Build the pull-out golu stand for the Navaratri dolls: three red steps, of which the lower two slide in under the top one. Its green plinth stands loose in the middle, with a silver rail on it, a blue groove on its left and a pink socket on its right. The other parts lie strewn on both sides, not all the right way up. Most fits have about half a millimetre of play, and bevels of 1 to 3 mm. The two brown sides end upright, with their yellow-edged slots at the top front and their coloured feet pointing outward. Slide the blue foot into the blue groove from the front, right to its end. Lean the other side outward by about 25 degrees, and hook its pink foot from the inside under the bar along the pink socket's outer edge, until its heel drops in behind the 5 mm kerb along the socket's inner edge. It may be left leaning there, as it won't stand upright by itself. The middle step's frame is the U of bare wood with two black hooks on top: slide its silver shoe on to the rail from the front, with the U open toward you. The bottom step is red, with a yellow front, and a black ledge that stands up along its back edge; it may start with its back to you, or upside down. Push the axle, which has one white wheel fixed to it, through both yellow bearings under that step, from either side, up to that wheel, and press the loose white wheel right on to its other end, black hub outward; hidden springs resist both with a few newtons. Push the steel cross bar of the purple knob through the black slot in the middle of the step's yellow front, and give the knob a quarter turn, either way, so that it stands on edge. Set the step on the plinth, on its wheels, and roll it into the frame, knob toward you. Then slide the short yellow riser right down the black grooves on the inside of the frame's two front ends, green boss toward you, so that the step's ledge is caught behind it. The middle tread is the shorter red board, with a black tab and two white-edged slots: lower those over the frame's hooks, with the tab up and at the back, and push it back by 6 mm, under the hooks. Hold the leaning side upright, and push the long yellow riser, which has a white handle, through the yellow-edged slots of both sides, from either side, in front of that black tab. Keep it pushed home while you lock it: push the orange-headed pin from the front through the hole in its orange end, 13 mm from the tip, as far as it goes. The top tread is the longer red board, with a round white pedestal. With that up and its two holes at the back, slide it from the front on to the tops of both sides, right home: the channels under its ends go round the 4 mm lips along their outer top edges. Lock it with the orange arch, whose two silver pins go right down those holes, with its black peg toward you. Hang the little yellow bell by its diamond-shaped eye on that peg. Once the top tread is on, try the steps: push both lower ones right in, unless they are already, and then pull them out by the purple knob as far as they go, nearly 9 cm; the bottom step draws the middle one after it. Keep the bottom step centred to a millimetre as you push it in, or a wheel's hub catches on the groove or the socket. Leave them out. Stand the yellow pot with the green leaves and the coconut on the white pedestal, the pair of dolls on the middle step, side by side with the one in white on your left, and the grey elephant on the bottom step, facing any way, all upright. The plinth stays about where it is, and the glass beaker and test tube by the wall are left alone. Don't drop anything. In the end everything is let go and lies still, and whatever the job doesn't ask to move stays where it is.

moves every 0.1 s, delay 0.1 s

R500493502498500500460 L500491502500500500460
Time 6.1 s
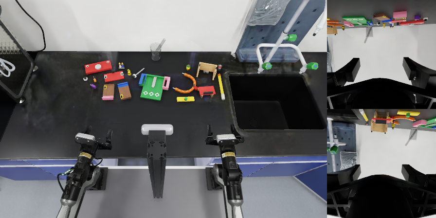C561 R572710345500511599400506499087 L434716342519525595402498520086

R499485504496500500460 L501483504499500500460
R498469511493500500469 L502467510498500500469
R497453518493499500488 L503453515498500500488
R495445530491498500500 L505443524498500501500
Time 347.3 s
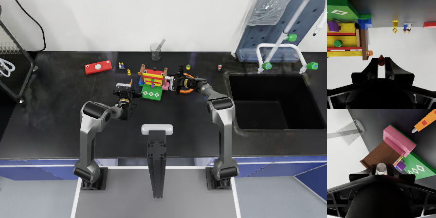C561 R516736433433545559485570430019 L462734421512520597401500512012

L523501498501506499490
L519501505501504499490
L514501510502503498490
L511502512
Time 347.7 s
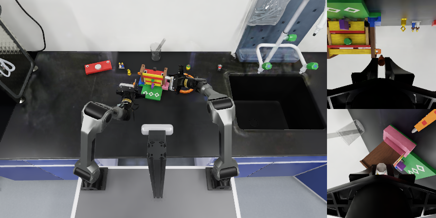C561 R516736433433545559485570430019 L467732422516518597401500517012

L509507510
L507510509
L506510509
L505510510
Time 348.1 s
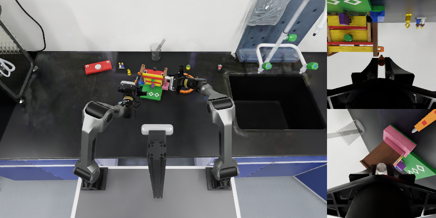C561 R516736433433545559485570430019 L469731424517517597402501518012

L504509511
L503509508
L503509505
L502509503
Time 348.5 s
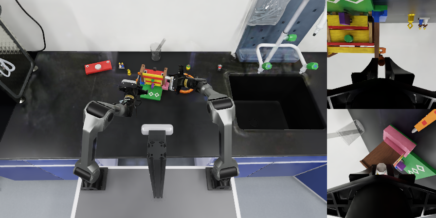C561 R516736433433545559485570430019 L470732426518517597402501518012

L502509503
L502508503
L501506502
L501503501
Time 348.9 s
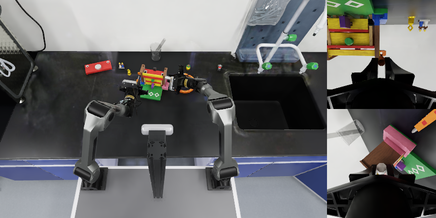C561 R516736433433545559485570430019 L470734426518518597402501518012

hold
hold
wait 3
L500498503
L500497506
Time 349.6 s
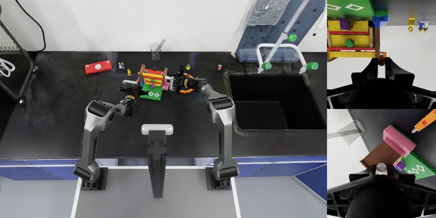C561 R516736433433545559485570430019 L470734427518518597402501518012

L500498505
L499500503
L499503500
L500503500
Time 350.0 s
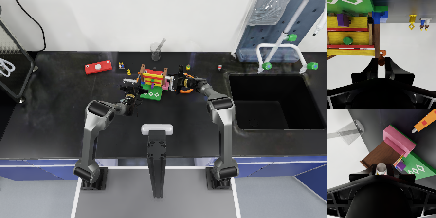C561 R516736433433545559485570430019 L471733428518517597402501518012

L500503500
L500503500
L500503500
L500502500
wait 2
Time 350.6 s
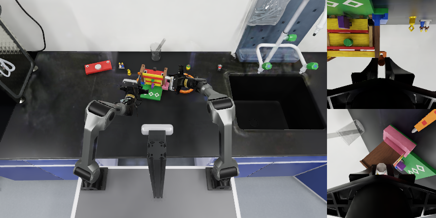C561 R516736433433545559485570430019 L471734428518518597402501519012

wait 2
L500500502
L499501504
L500501506
L500502506
L501501505501500501490
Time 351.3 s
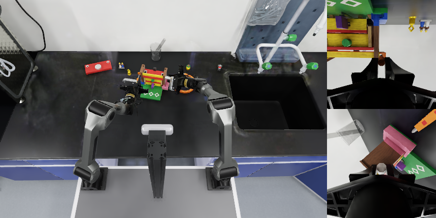C561 R516736433433545559485570430019 L470734430518518597402501518012

L502500505
L502500503
L501500502
hold
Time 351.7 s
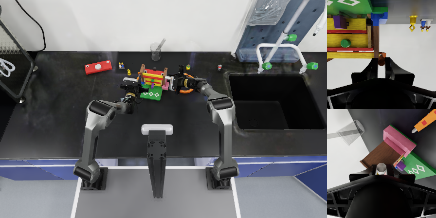C561 R516736433433545559485569430019 L471734431518517597402501518012

hold
L502496499
L504490499501500499490
L504489499
L502487499
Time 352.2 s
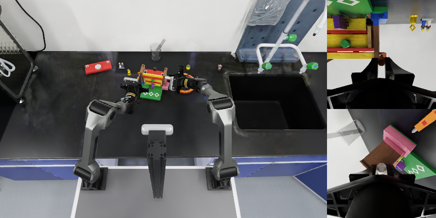C561 R516736433433545559485570430019 L471734431518517597402500519012

L502487499
L503489499
L502492500501500499490
L500495500501500500490
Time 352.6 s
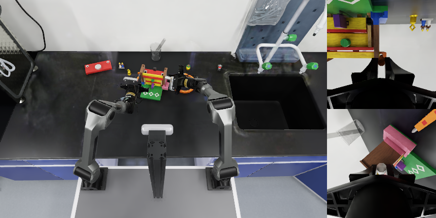C561 R516736433433545559485570430019 L471733431518518597402500518012

L499495501
L498495502502499499490
L499496503
L500497503
L500498504
L501500504501500500490
L500499503
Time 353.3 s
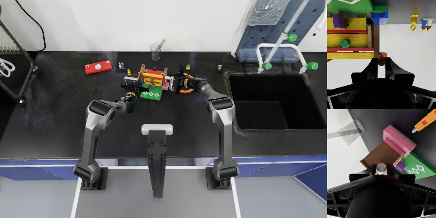C561 R516736433433545559485570430019 L471734432518517597402500518012

L500499502
hold
hold
hold
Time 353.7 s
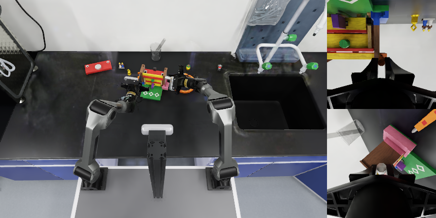C561 R516736433433545559485570430019 L471734433518517597402500518012

hold
L500500503
L500502506
L501502508500500499490
L501502508
L501502508
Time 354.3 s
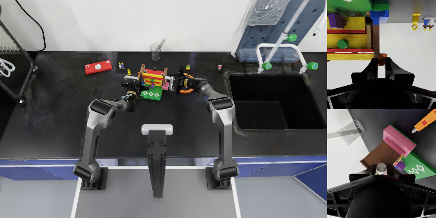C561 R516736433433545559485570430019 L472734435518516597402500518012

L501502507
L500500505
L499499504500499500490
L499498502
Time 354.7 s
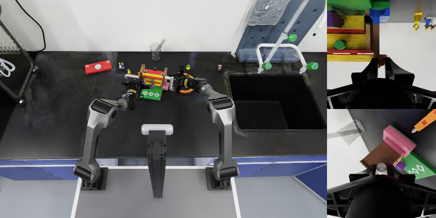C561 R516736433433545559485570430019 L472734437518516597402501518012

L499497503
L499497503
L499497502
L500498501
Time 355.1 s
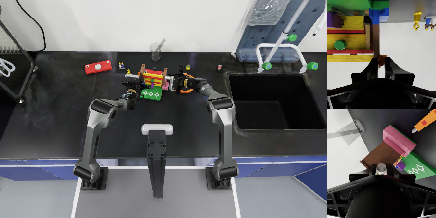C561 R516736433433545559485569430019 L472734437518516597402500518012

L502500499499500499490
L503500499
L502499500
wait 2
L501502502
L500504504
L500501504
L501499503
L501499502499500500520
L501500501499500500520
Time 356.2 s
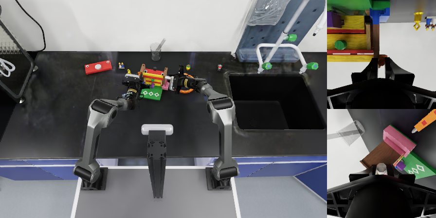C561 R516736433433545559485569430019 L473734438518516597402500519016

L500500501500500500515
hold
hold
L499498499
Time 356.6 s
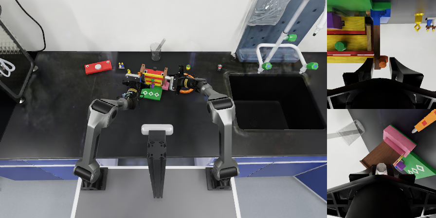C561 R516736433433545559485570430019 L473734438518517597402500519031

L500498499
L500498499
L500498499
L499498499
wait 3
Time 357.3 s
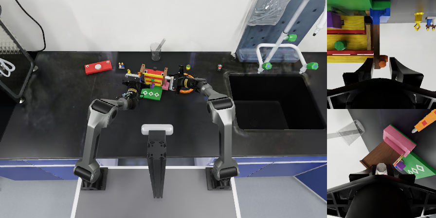C561 R516736433433545559485570430019 L473734438518517597402500519031

R501501500 L500498491
R502501500 L500497482500501499500
R502501500500500500519 L496493475
R502501500500500500519 L495490473
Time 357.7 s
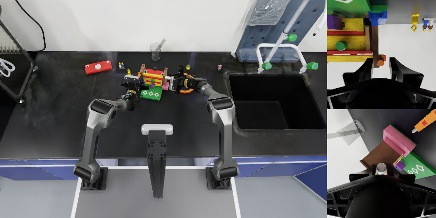C561 R516736433433545559485570430021 L470734433518517597402500518031

R502501500500500500514 L485485479500500498500
R503502501 L475483486499500498500
R504502501 L474485493
R504502501 L470491506499499498531
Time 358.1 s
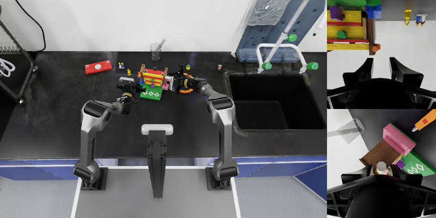C561 R516736433432544558486570430036 L464727428517516597401502517031

R504502501 L470498515498499498531
R503501501 L468501522498498498517
R502500501 L477500518
R505498498 L477504519
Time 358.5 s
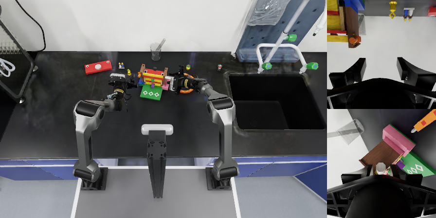C561 R516736433432545558486570430036 L452724433514514598401504513062

R508496495 L474508521497499500500
R510493493 L470510525497499500500
R507492495 L476509519497498500500
R507489494 L475510518498498500500
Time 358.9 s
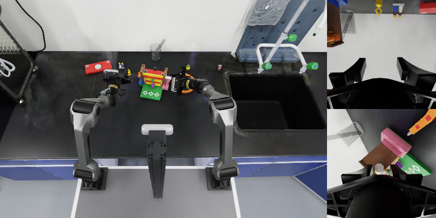C561 R519736431433546559486569429036 L443724440512515598401504511062

R508487492 L471511520498498500500
R510486490501499500500 L467512523498498500500
R507489492 L474511518497498499500
R506482492503499500500 L473512517497498500500
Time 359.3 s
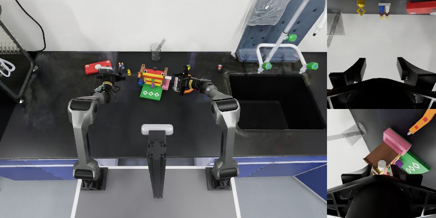C561 R523732429433545559485570430036 L433726446509515598400503509062

R507474491504499501500 L471512518497498500500
R509466490505500501500 L466513521497497500500
R506474493504500501500 L473511516498497500500
R505472496505501501500 L472513516498497500500
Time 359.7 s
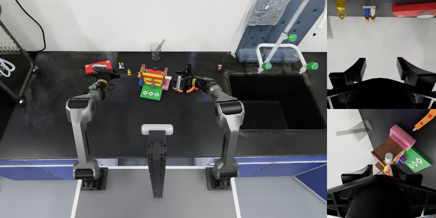C561 R525722427433542562485574434036 L424729451506517598400502506062

R504468498506501501500 L469515517498497500500
R505461499507502501500 L466517520498497500500
R504471500505502501500 L474513515498497500500
R501472500505502501500 L477511513498497499500
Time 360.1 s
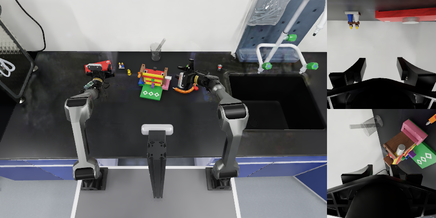C561 R527711426434536566484578440036 L415735456504518598400501504062

R499471501506502501500 L478510513499497499500
R499465501507502502500 L478510516
R498461502508502502500 L476511516500497500500
R498457501509502502500 L477513515499496500500
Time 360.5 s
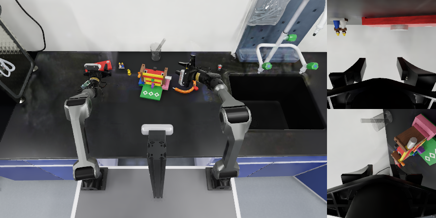C561 R526701425433531568483583446036 L409739461502518598400501502062

R498454500509503503500 L479514515499496500500
R499453499509503503500 L482514515499497500500
R499465501507503503500 L487509511
R501466500507503503500 L491505508
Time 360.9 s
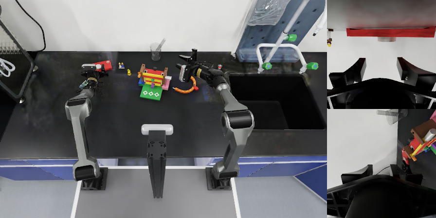C561 R526687424433522571482588455036 L403745464499519598400500499062

R501464498507503503500 L493503508
R502458496508504503500 L493502508
R502466498506504503500 L494500506
R503467496506503503500 L495497504
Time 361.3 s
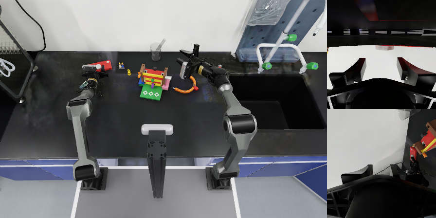C561 R526675421434515573480591463036 L402748466500519598400500500062

R504468494506503502500 L496494503
R505467492507503502500 L496492503
R505478497504503502500 L496493503
R506483499503503502500 L496493503
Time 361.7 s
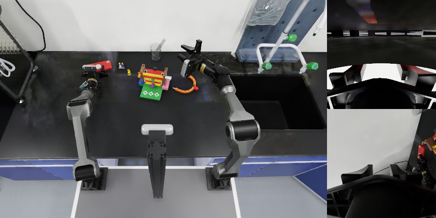C561 R526666418433509574479593470036 L402749466499519598400500499062

R506487501502503502500 L497494502
R506486501502503502500 L498496501
R505488501502503502500 L499497500
R505491503501503502500 L499496500
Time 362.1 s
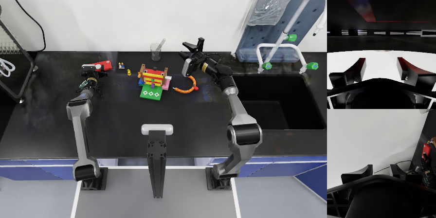C561 R527660415434505575479594474036 L402748467499520598400501499062

R504495505500503502500 L499496500
R505497506500503502500 L499497500
R505497506500503502500 L500497501
R505496506500503502500 L500497501
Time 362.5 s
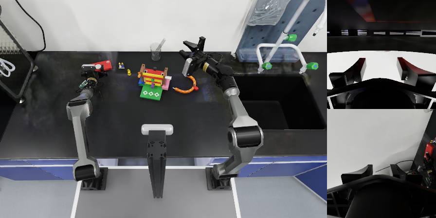C561 R527657414434503575479595477036 L401748467499520598400501499062

R505496505500503502500 L500497500
R504497506499503502500 L500498500
R504500508499503502500
R504502509498503502500
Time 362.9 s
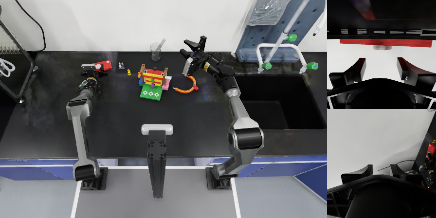C561 R527654412434501575478595479036 L401747467499519598400500499062

R504504510498503502500
R504504510498503502500
R504504510498503502500
R504504510498503502500
R504504510498503502500
R503504509498502501500
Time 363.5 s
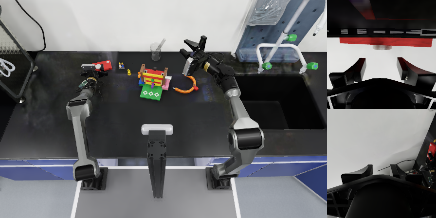C561 R528654413434501575477595479036 L401747467499519598400501498062

R502503506
R501501503
hold
hold
